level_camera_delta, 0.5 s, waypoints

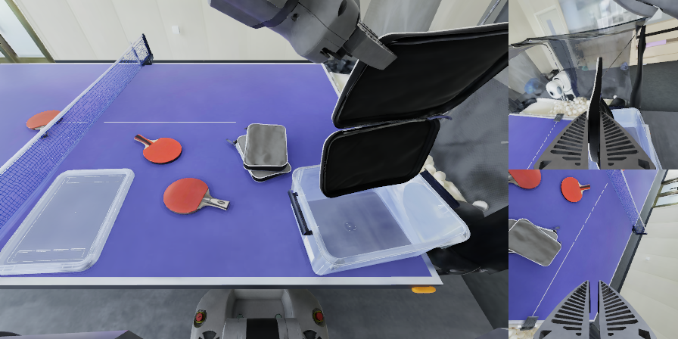R 87 68 645, -29 73 62, -44 -68 59, 14. L 173 106 304, 82 45 34, 26 24 -94, 18. Base. Head 0 48. Camera 650, 0 75 66, 100 0 0

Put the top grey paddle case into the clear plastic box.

R499500499500500500499 L553501445491508504482 E500500
